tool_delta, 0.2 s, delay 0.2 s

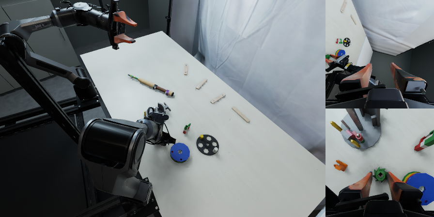R -13 658 333, 9 94 33, 96 0 -28, 36. L -107 285 557, 88 8 -46, 18 -97 17, 46. Camera 688, 1 79 61, 100 -1 0

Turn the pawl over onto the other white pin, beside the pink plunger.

R533486482496494520493 L500500500500500500501
